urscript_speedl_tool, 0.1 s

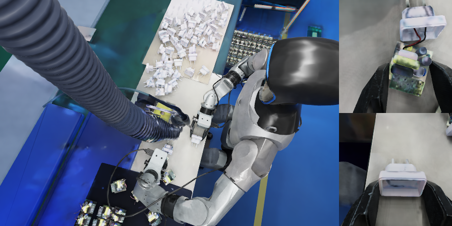R 114 748 143, -29 52 -81, -94 -1 33, 43. L -38 742 49, 24 81 54, 91 1 -41, 40. Camera 758, 0 95 32, 100 0 0

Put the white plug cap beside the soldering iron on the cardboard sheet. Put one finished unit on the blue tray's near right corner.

speedl(in_tool([-0.027, 0.003, -0.114, 0.00, 0.00, 0.00]), a=5) # right
rq_move(255) # right
speedl(in_tool([0.037, -0.002, -0.112, 0.00, 0.00, 0.00]), a=5) # left
rq_move(255) # left
